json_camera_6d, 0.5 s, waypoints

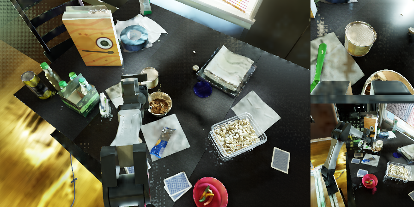R -38 -2 858, 21 -31 93, 97 -4 -24, 4. Camera 805, -1 -49 -87
{"arm": {"position": [-0.038, -0.002, 0.858], "rotation": [-0.109, -0.951, -0.291, 0.971, -0.039, -0.237], "gripper": 0.004}}

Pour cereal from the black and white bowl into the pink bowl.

{"arm": {"position": [-0.039, -0.018, 0.836], "rotation": [-0.106, -0.935, -0.337, 0.972, -0.026, -0.233], "gripper": 0.000}}
